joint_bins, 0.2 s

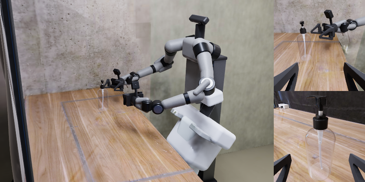R joints 13 55 0 -110 43 -9 -27, 511 -250 133, 81 58 -10, 58 -81 1, 89. L joints -22 45 -33 -88 47 -18 -69, 478 66 191, 4 -100 -1, -100 -4 -1, 69. Camera 1008 1634 820, -32 -88 -34, -94 35 0

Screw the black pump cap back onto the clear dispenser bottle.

128 128 128 128 128 128 128 255 128 128 128 128 128 128 128 199
